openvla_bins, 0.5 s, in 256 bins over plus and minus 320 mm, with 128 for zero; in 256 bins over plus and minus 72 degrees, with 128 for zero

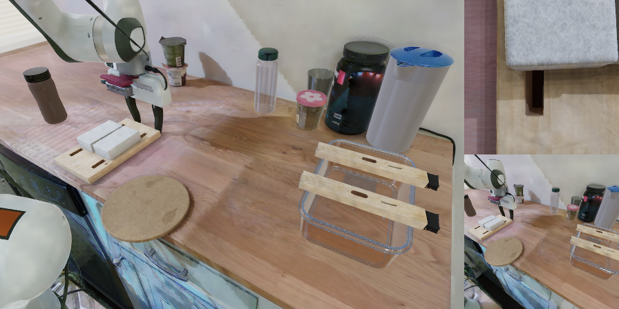R -252 -93 852, 0 79 61, -84 -33 43, 79. Camera 468, -1 -79 -62

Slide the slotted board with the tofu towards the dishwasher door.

123 141 111 128 141 138 255
